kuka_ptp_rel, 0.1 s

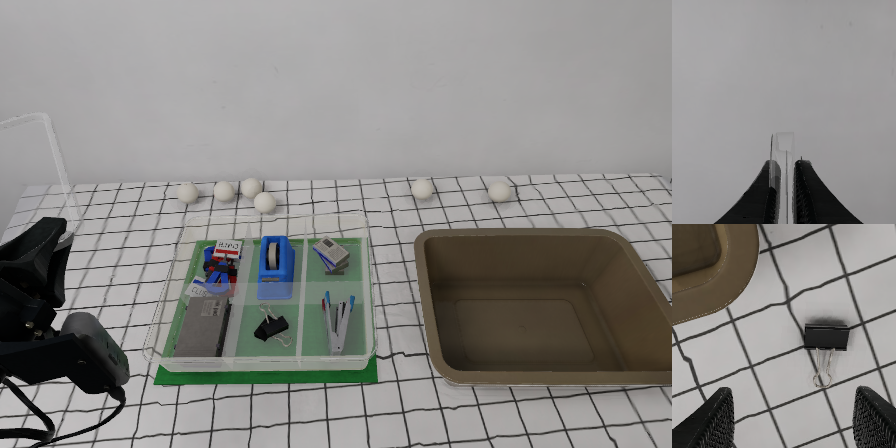R joints -32 56 -31 4 56 -18, 150 -374 120, 20 -7 -98, -27 -96 1, 50. L joints 5 40 -9 20 -29 70, 267 283 269, 100 -6 0, 0 0 -100, 6. Camera 13 18 546, 69 2 -73, 0 -100 -3

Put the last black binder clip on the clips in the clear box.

R: PTP_REL {A1 -2.33, A2 0.77, A3 0.62, A4 0.82, A5 -1.36, A6 -2.37}
R: GRIP(51.1)
L: GRIP(0.0)
